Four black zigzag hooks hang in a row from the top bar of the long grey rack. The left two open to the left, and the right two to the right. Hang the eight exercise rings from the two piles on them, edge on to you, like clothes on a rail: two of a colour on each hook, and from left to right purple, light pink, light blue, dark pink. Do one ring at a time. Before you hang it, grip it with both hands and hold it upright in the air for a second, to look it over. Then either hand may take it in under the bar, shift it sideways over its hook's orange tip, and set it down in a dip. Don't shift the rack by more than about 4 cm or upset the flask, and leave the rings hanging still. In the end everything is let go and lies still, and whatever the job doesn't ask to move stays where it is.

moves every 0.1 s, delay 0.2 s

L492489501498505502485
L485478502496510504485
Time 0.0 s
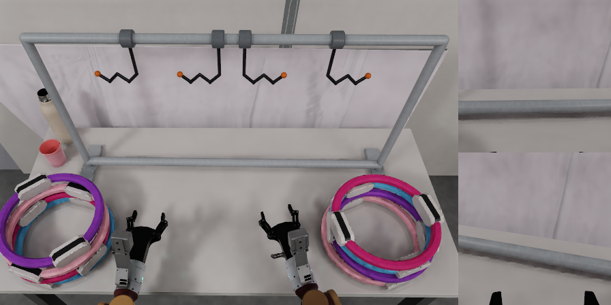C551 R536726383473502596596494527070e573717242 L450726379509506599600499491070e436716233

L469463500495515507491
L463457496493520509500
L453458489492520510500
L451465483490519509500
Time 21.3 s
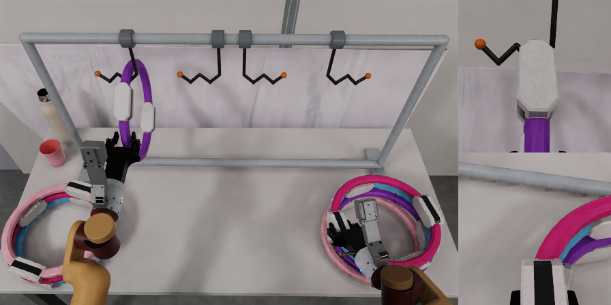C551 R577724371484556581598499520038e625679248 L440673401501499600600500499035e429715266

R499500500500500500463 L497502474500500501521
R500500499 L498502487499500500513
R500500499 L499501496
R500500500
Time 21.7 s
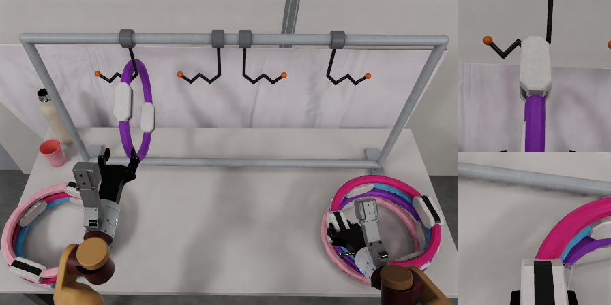C551 R576724371484556581598500520038e625679248 L440674392502499600600500498054e428716257

hold
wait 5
R500486500 L510506500500502496500
R500472500 L520512500499505492500
R489455506505498509490 L534522499497509486500
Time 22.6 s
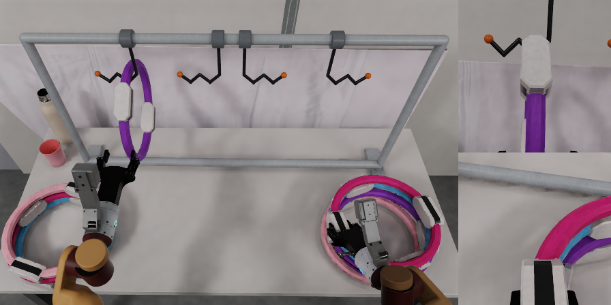C551 R576723370483557581598500520038e625679247 L441674391502499600600498498055e430717256

R477448510508496519490 L541525498496510482500
R473451509509494523490 L545527497496511481500
R473455508510493524490 L545526497496511481500
R476460505510491524490 L544527497495511482500
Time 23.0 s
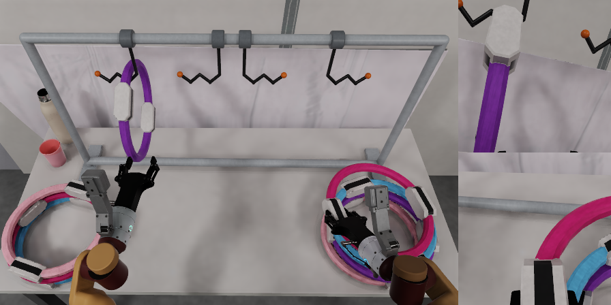C551 R568704372466545583594520527038e625679247 L457682391516500599595474484055e437719254

R477461502510490524490 L545526496495512482500
R481461500510490524490 L545525495495512481500
R482461497511488523490 L544525494494511481500
R485463494511488523490 L543525493493512482500e504501497
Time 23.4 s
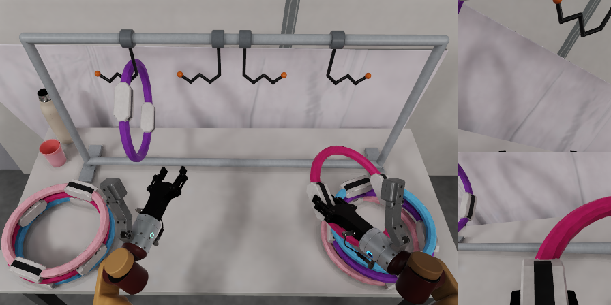C551 R556689372442519579576547545038e621685245 L475692390533499594581449471055e445721252

R486467492510488523490e486520505 L542523493493512483500e498500500
R488472489509487523490 L541524493493512484500
R490474487509487523490 L542521492493512482500
R491479486509487523490 L541520492493511482500
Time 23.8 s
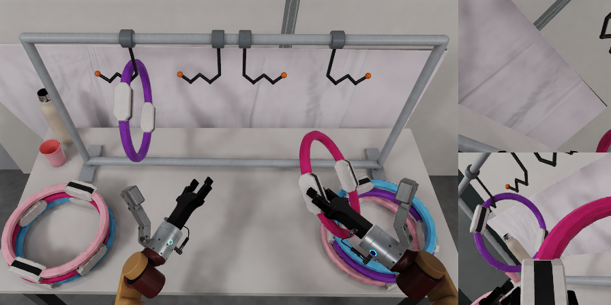C551 R550675368426486566546561564038e616692247 L492701388548496588559427465055e449722251

R491482484508487524490 L541519493493511483500e500500507
R492485484508487524490 L543519493492512483500e497500511
R492487483508487524490 L543519492492511484500
R494490486507489520490 L538515493492509485500
